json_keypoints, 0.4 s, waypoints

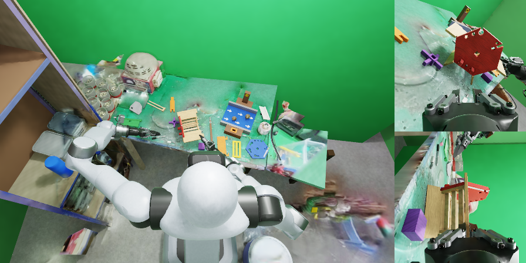R 466 -11 95, 79 61 0, 0 0 100, 6. L 499 241 71, 8 -92 -38, -73 -32 61, 23. Camera -128 30 1247, 48 -2 -88, -2 -100 1
{"right": {"points": [371.2, -83.8, 95.6, 466.4, -10.8, 82.3, 466.4, -10.7, 108.3]}, "left": {"points": [489.3, 351.4, 116.7, 483.3, 233.9, 84.5, 514.8, 247.6, 57.9]}}

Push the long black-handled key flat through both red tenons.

{"right": {"points": [371.1, -83.7, 95.5, 466.2, -10.5, 85.3, 466.2, -10.5, 105.3]}, "left": {"points": [485.7, 387.8, 119.2, 477.2, 285.0, 54.2, 517.5, 296.6, 44.9]}}
